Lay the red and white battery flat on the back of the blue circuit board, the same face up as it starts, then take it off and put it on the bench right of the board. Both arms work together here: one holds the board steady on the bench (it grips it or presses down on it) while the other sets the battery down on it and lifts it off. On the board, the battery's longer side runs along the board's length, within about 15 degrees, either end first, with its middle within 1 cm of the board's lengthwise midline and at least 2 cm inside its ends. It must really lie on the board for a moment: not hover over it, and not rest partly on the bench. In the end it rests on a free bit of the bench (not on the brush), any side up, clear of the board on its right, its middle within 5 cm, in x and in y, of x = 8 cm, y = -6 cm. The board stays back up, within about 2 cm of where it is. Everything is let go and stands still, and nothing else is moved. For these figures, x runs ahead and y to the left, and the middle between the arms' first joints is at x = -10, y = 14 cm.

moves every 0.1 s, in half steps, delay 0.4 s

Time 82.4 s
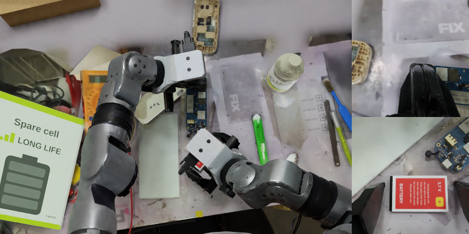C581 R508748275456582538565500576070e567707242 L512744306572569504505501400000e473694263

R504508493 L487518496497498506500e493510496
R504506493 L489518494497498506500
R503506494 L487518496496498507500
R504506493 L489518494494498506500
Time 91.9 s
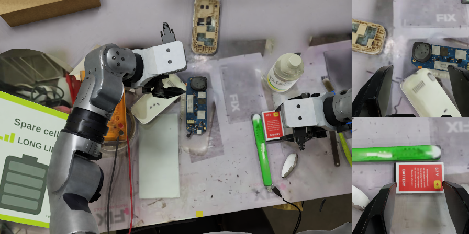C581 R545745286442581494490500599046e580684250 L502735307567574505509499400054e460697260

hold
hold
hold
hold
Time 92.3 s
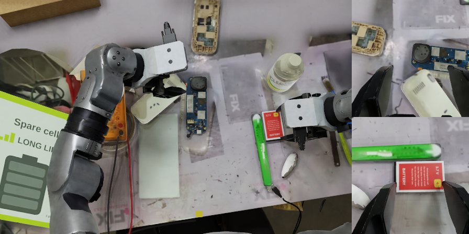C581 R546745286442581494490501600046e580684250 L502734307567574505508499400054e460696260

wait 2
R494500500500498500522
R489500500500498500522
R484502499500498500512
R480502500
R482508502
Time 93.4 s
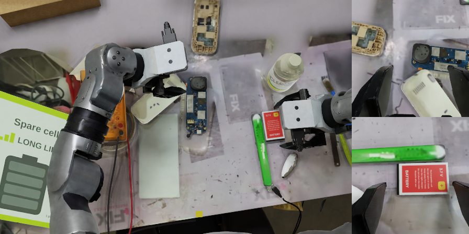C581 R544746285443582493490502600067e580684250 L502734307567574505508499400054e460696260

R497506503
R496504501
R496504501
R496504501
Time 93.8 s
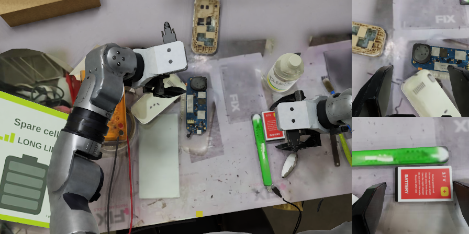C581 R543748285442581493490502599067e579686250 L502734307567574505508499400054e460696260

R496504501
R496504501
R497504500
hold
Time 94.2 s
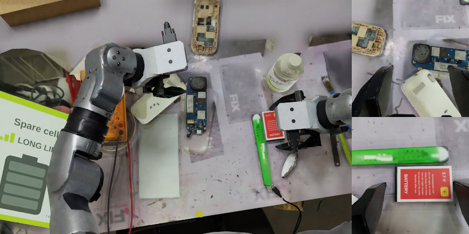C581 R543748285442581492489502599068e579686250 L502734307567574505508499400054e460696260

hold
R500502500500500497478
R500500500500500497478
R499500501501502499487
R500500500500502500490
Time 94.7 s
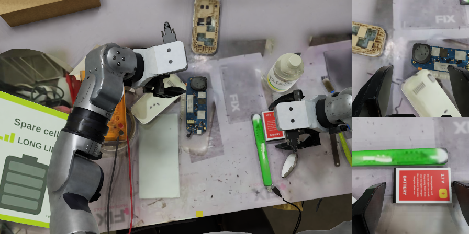C581 R543748285442581492489501599068e579686250 L502734307567574505508499400054e460696260

R503496500500500500490
R503494500500500500490
R507484499
R510474498
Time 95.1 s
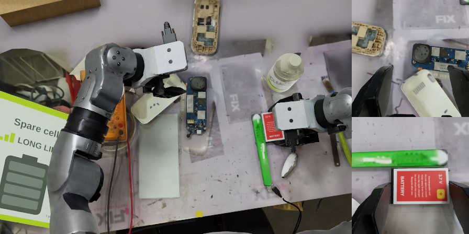C581 R542748285443582492489501599056e579686250 L502734307567574505508499400054e460696260

R518472498
R521476498
R523494500
R521506501
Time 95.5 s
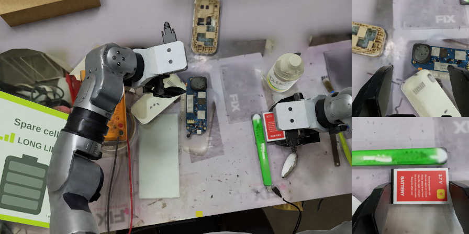C581 R544747285444583493489501599056e579685250 L502734307567574505508499400054e460696260

R513512504
R507512501
R506508500
R504504499
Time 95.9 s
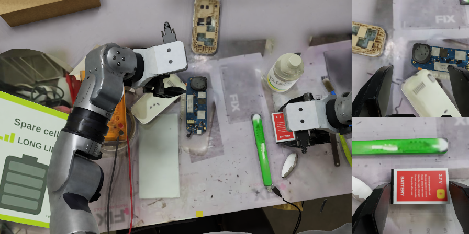C581 R548746285444582493489501599056e580684249 L502734307567574505508499400054e460696260

hold
hold
hold
hold
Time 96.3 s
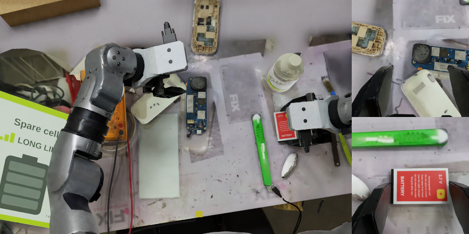C581 R548748286443582494490500599056e579686250 L502734307567574505508499400054e460696260

R501498499499500499514
R501498499499500499511
R501498499500500500506
hold
hold
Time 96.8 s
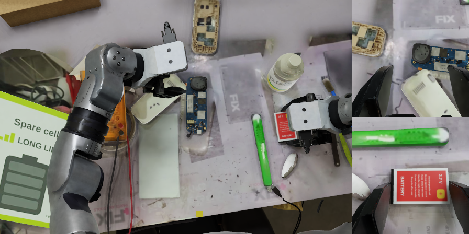C581 R548748285443582493489501599059e579686250 L502734307567574505508499400054e460696260

hold
hold
hold
R500494503
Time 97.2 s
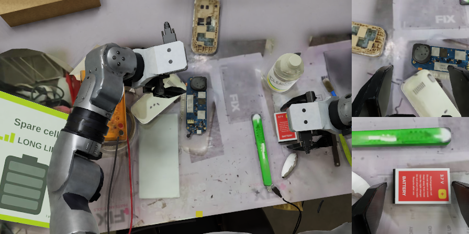C581 R549748285443582493489501599066e579686249 L502734307567574505508499400054e460696260

R499488501
R500462500
R497440497
R494424492497502503515
R493420487499502504515
R489438486499500504508
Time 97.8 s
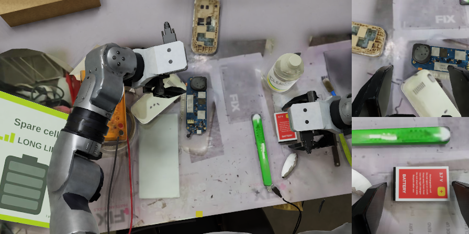C581 R549746285444583493489500599066e580683249 L502734307567574505508499400054e460696260

R487458490
R490480496
R494490500
R496496501
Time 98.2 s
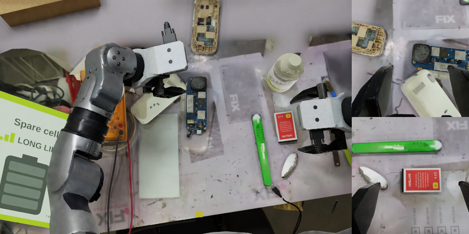C581 R550732283445583493489501599080e583674246 L502734307567574505508499400054e460696260

hold
hold
hold
hold
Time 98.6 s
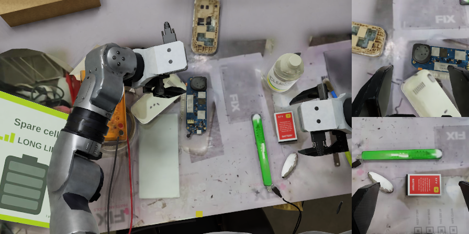C581 R549731282444582493488501599080e584672245 L502734307567574505508499400054e460696260

hold
hold
hold
hold
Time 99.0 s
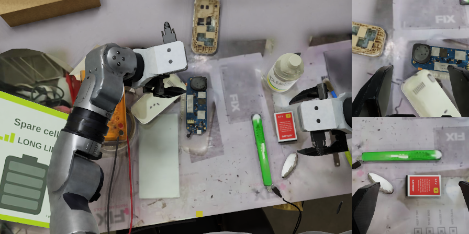C581 R549730283443582493489501599080e584672245 L502734307567574505508499400054e460696260

hold
hold
hold
hold
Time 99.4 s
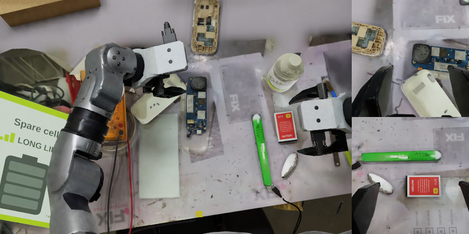C581 R549730283443582493489501599080e584672245 L502734307567574505508499400054e460696260

hold
hold
hold
hold
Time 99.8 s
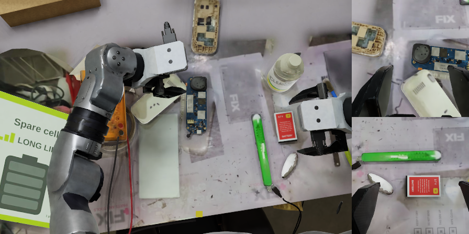C581 R549730283443582493489501599080e584672245 L502734307567574505508499400054e460696260

hold
hold
hold
hold
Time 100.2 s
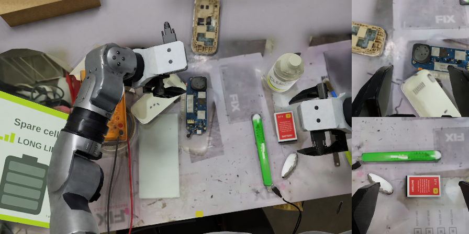C581 R549730283443582493489501599080e584672245 L502734307567574505508499400054e460696260

done
